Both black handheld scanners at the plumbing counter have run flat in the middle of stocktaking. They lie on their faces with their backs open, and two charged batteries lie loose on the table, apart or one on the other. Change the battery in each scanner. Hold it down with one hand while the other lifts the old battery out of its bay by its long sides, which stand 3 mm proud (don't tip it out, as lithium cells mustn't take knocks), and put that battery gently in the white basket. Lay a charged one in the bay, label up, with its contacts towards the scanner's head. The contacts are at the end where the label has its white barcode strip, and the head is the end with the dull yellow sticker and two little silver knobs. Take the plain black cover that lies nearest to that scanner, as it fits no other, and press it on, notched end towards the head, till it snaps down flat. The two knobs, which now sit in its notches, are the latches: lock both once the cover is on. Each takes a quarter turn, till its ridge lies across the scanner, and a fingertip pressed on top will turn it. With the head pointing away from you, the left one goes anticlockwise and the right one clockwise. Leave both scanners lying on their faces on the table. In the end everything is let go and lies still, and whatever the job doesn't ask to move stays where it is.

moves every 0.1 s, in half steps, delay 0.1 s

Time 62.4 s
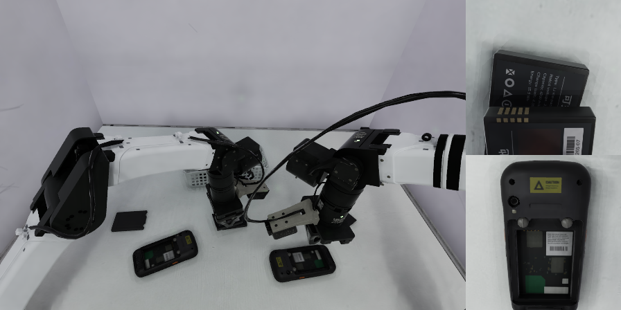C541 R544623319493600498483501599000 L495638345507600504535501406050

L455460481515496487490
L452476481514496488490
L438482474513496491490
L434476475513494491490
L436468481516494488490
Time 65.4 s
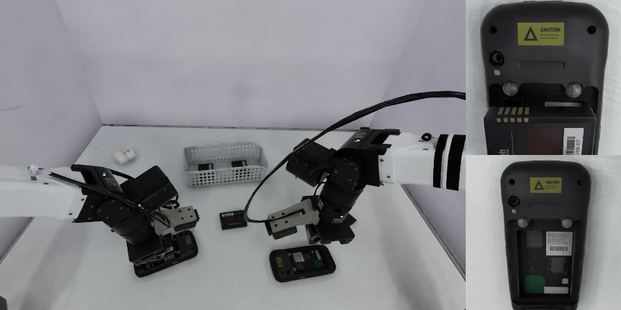C541 R544623319493600498483501599000 L457637323513598517541511409050

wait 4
L497506500
L494510500503500500490
L493512501
L496514501
L501512504
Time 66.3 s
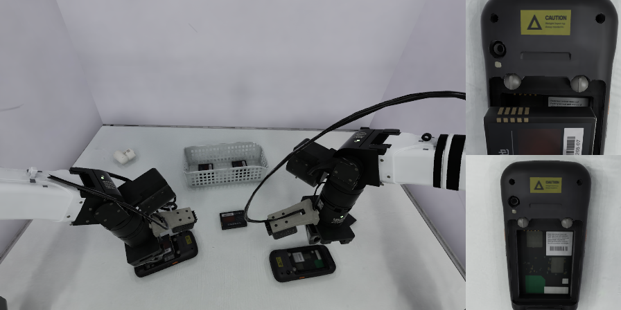C541 R544623319493600498483501599000 L455638323512598518541511410050

L504510505
L504508505
L503504503
L503504503
L501504502
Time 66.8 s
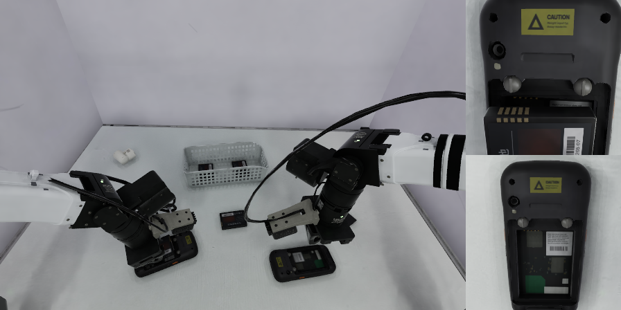C541 R544623319493600498483501599000 L455639323513597519542512410050

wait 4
L499504498
L499504498
hold
hold
hold
L500504497
L499504496498500504490
L499504493
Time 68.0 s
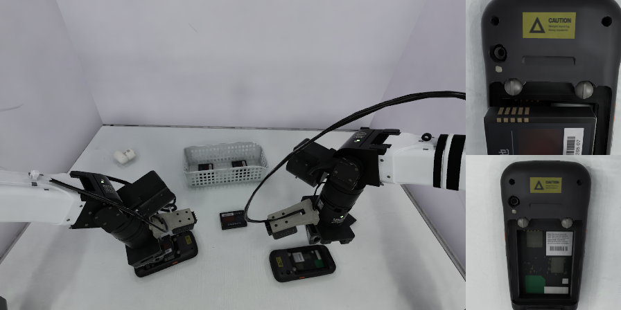C541 R544623319493600498483501599000 L456640323513597519542512410050

L498504491497500505490
L501502489
L499502487495502504490
L501500489495500504490
L499498490
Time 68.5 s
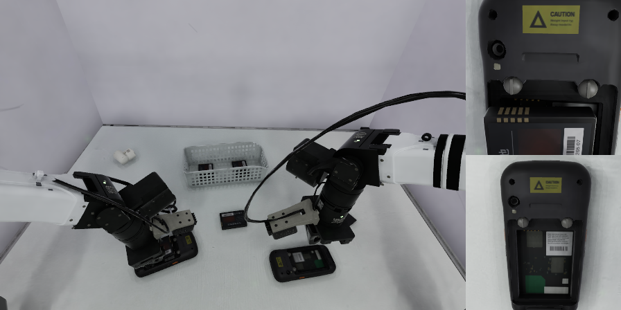C541 R544623319493600498483501599000 L455641323512597519542513410050

L499498490
L499498490
L499498490
L499498490
L500498494
L502498496
L502496499
L503496500
